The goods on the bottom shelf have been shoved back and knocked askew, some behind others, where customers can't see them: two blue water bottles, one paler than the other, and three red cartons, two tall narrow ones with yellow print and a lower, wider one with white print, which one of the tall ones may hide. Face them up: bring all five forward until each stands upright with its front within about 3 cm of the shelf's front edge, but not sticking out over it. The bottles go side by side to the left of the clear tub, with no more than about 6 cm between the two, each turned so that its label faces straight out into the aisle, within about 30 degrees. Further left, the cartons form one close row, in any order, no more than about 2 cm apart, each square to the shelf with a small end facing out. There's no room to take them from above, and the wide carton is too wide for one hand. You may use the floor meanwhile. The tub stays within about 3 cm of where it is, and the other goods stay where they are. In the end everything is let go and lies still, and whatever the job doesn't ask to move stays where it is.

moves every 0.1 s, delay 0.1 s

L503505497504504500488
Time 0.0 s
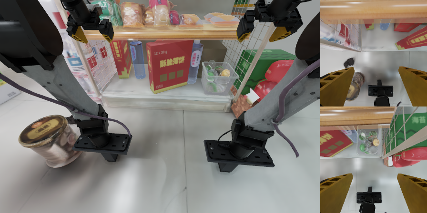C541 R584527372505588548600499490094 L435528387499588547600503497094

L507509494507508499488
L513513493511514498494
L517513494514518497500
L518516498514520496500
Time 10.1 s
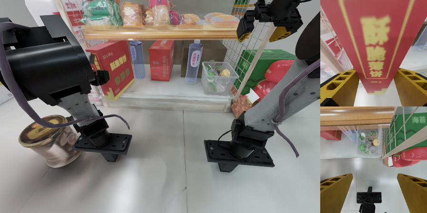C541 R584527372505588548600499490094 L426563390523522595597498477064

L486498501500481501500
L485500501501483502500
L484503500501485502500
L486502500501489502500
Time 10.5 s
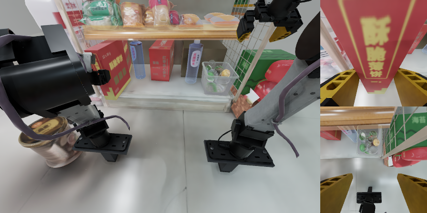C541 R584527372505588548600499490094 L425563391511522597599497489064

L489500499501492502500
L491500499500493502500
L492500499500494502500
L492499499500494503500
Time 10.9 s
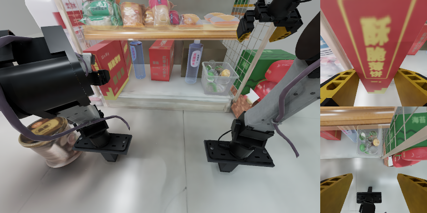C541 R584527372505588548600499490094 L424564391507522597600497493064

L492499499501495503500
L494500499501496502500
L497500499
hold
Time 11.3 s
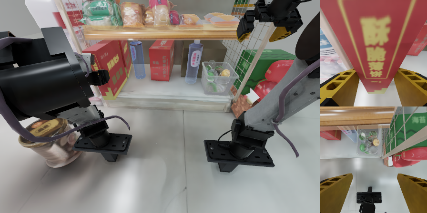C541 R584527372505588548600499490094 L423564391504522598600498497064

hold
hold
hold
L500499500500500501531
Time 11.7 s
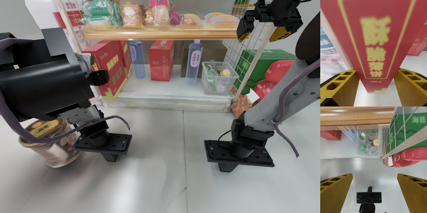C541 R584527372505588548600499490094 L422564390503522598600498497064

L500499501500500501531
L501500497499501500517
L503501493
L505499482499503499500
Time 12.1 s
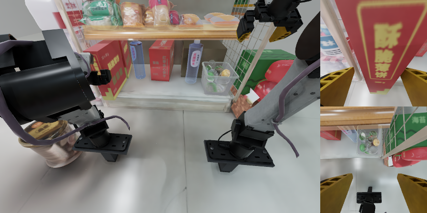C541 R584527372505588548600499490094 L421563390499521598600500501094

L507498473500504499500
L520497473501504499500
L533499477500505499500
L544500484500507498500
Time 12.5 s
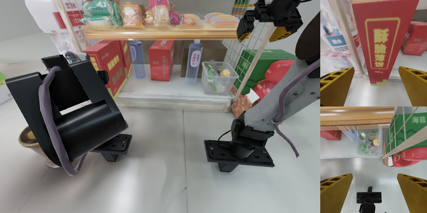C541 R584527372505588548600499490094 L424560381497520598600502503094

L548499489501508498500
L546502496500508496500
L541504501500508496500
L537507506498507495500
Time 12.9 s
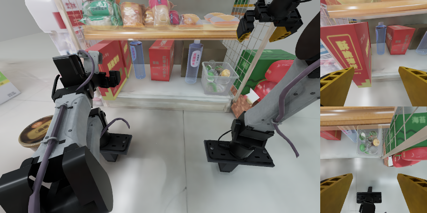C541 R584527372505588548600499490094 L440556378510515598599504490094

L536509508498507495500
L531508513498505496500
L525513518496503496500
L518517524495500497500
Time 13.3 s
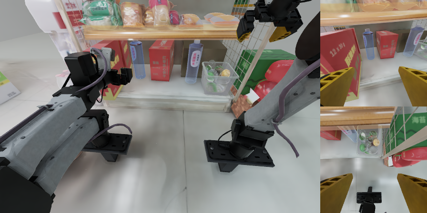C541 R584527372505588548600499490094 L454553382522509597597504477094

L515519527495499497500
L510521532495497497500
L506522535495497498500
L501522544496495498500
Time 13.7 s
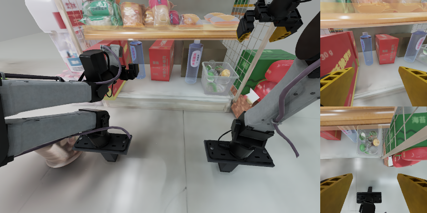C541 R584527372505588548600499490094 L458553392521504598598502479094

L500516553498494498500
L499509561501493497500
L498507563502492497500
L499505562502493497500
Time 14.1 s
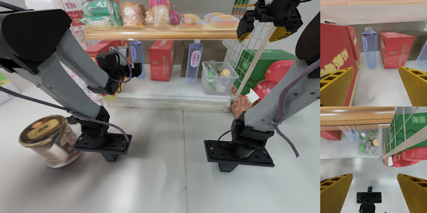C541 R584527372505588548600499490094 L458559410514504599599502486094

L499506559501494498500
L501503547501497498500
L502502537
L501502521
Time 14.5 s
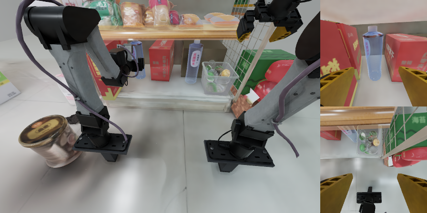C541 R584527372505588548600499490094 L458560428507501600600501493094

L500503512
L500505506
L500505505
L501504505
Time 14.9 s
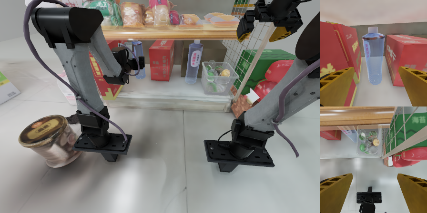C541 R584527372505588548600499490094 L458559431506500600600501494094

L500504505
L501504504
L502504502
L502504501
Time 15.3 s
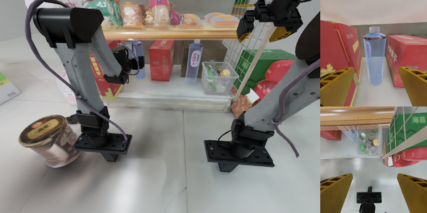C541 R584527372505588548600499490094 L458560432506500600600500494094

L502502500
hold
hold
hold
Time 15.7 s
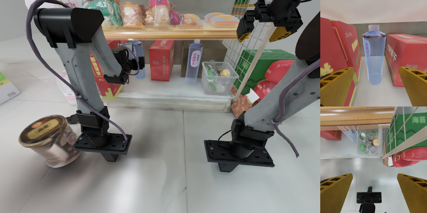C541 R584527372505588548600499490094 L458560432507501600600499493094

hold
L500500510
L500500519
L500500529
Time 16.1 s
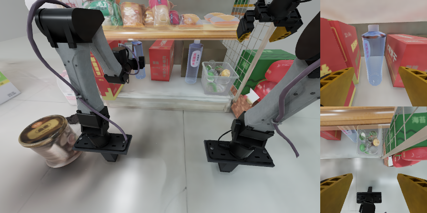C541 R584527372505588548600499490094 L458560435507501600600499493094

L501500534
L503500534
L503500529
L502500519
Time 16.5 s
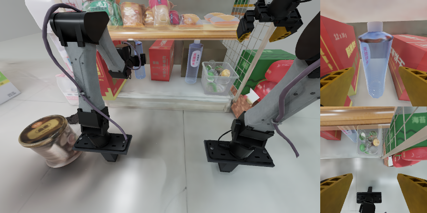C541 R584527372505588548600499490094 L459560446507501600600499493094

L501501516
L502501515
L502502514
L501501511
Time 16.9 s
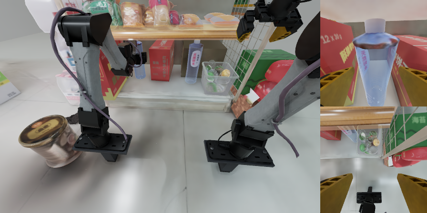C541 R584527372505588548600499490094 L459560452507501600600499493094

L501501509
L501501509
L501502509
L501502509
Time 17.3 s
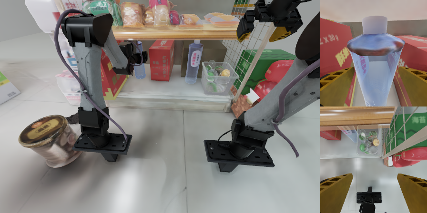C541 R584527372505588548600499490094 L460560455507501600600499493094

L500502508
L500502505
L500502502
L500502500
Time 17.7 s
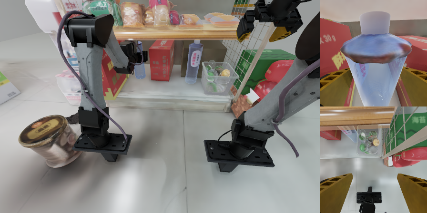C541 R584527372505588548600499490094 L460560457507501600600499493094

hold
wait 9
L500500500500500500471
L500500500500500500471
L500500500500500500485
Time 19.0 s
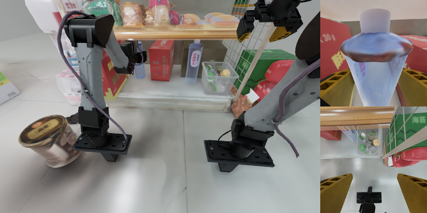C541 R584527372505588548600499490094 L460561457507501600600499493076

L501500500500500500489
L501482499504500500489
L501463499508500499489
L502445489513500498490
L503427480518500498490
L504429464518500497490
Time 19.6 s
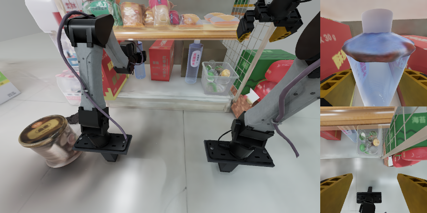C541 R584527372505588548600499490094 L460561457507501600600499493076

L505431452518499497490
L506433447519499497490
L508435447519499497490
L510437451518499496490
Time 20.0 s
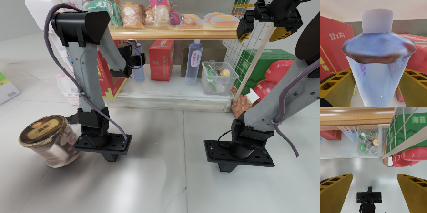C541 R584527372505588548600499490094 L460561444506503600600499494076

L510438454518498496490
L514439458518498495490
L517440460518497494490
L522441465518497493490
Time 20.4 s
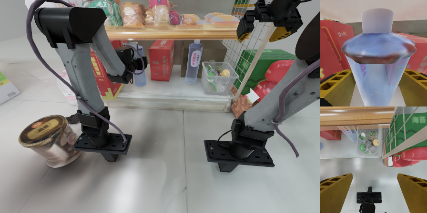C541 R584527372505588548600499490094 L465560430507504600600500493076

L525442469517496492490
L528443475517496492490
L529444478516495491490
L534445482515493490490
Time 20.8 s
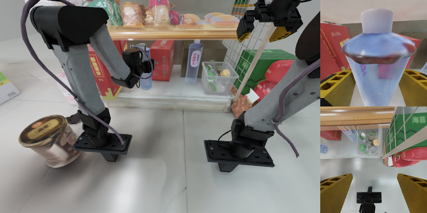C541 R584527372505588548600499490094 L476560421508503600600501492076

L537446486514492489490
L543446491514491488490
L549447495513491487490
L551448495512491487490
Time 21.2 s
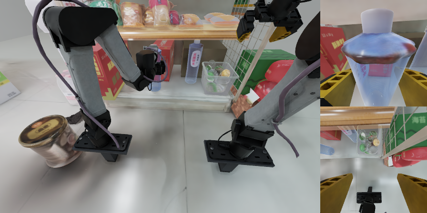C541 R584527372505588548600499490094 L495560416506503600600502494076

L550448495511491486490
L549449495510491486490
L549448494510491485490
L550448493510491484490
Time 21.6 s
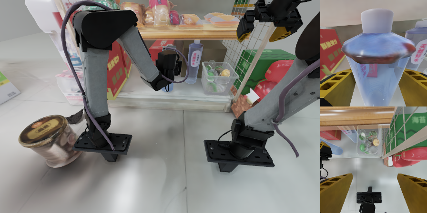C541 R584527372505588548600499490094 L514560414503503600600504497076

L551447492509491484490
L550448494508491484490
L549447495508490483490
L544446501508487483490
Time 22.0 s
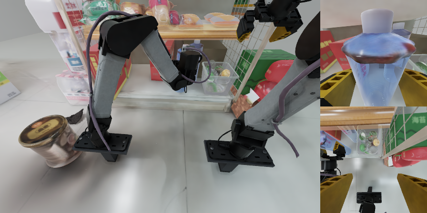C541 R584527372505588548600499490094 L531560412499502600600504501076

L540445505507484483490
L529457507506484486490
L520470506505484489490
L508487502503487494490
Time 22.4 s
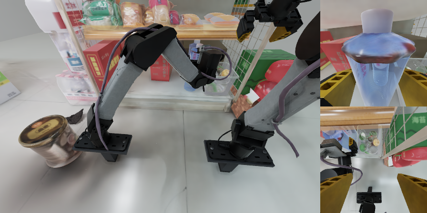C541 R584527372505588548600499490094 L548560416487501599599504513076

L503504499501491498490
L500503496501495498490
L501503496
L502503496
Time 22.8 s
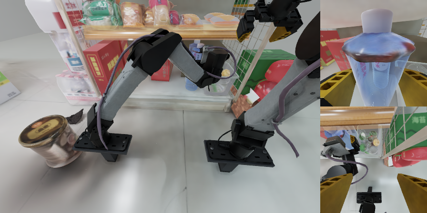C541 R584527372505588548600499490094 L548560416479500598598502521076

L503502496
L503503496
L503503497
L503502497
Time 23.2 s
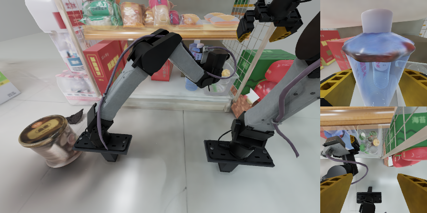C541 R584527372505588548600499490094 L547560416478500598598502522076

L503502497
L503502497
L503502498
L504502498
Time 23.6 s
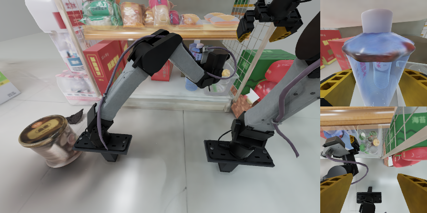C541 R584527372505588548600499490094 L547560416477500597597501523076

L504502498
L503502498
L503502498
L503502498
L503502498
L503502498
L503502498
R500500500500500500460 L498497501500499499520
R500500500500500500460 L492491504501497498520
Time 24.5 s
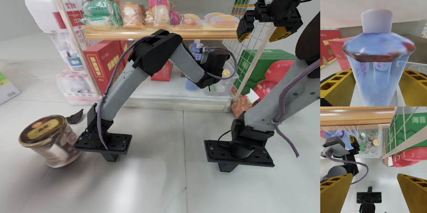C541 R584527372505588548600499490084 L547560416477500597597501523078

R500500500500500500460 L492490503501496498513
R500500500500500500460 L488489505501495498500
R500500500500500500460 L489489497501495498500
R500500500500500500476 L491490489501495499500
